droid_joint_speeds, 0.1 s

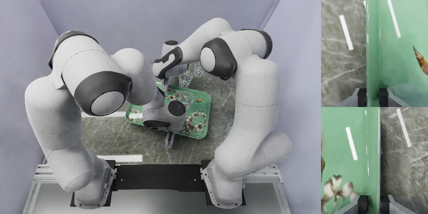R joints 17 35 9 -115 2 142 -8, 510 -50 62, -17 4 -99, 95 -24 -17, 15. L joints -53 18 -5 -151 30 170 -118, 197 -67 67, 8 -1 -100, 96 -26 8, 16. Camera -174 12 935, 51 -2 -86, -1 -100 2

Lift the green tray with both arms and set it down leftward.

[-0.01, -0.14, 0.02, -0.02, 0.02, -0.12, 0.00, 1.00, 0.13, -0.24, -0.19, -0.07, -0.30, -0.16, 0.25, 1.00]
